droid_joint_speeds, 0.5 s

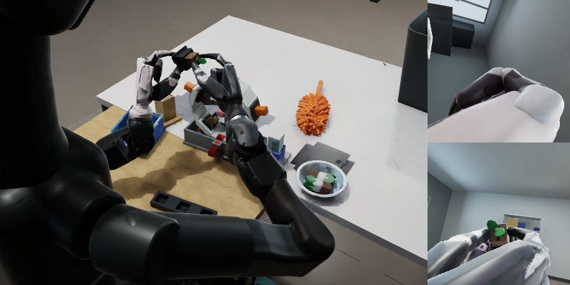R joints -54 -30 48 -14 60 -4 -21, 431 9 366, -15 82 55, 98 8 15, 22, tips -14 91 166, -12 130 173, -20 99 121, -39 101 117, -57 106 111. L joints -32 12 -29 -4 49 8 57, 442 72 344, 68 -61 41, -17 41 90, 18, tips 8 103 163, 7 145 175, 24 114 117, 31 107 108, 55 106 110. Camera -214 -485 834, 62 44 -65, 57 -82 -2

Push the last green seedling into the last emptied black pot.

[-0.02, 0.07, 0.02, 0.06, -0.04, 0.00, -0.02, 1.00, 0.000, 0.000, 0.000, 0.000, 0.000, 0.000, 0.000, 0.000, 0.000, 0.000, 0.000, 0.000, 0.000, 0.000, 0.000, 0.00, 0.00, 0.00, 0.01, 0.00, -0.01, 0.00, 1.00, 0.000, 0.000, 0.000, 0.000, 0.000, 0.000, 0.000, 0.000, 0.000, 0.000, 0.000, 0.000, 0.000, 0.000, 0.000]
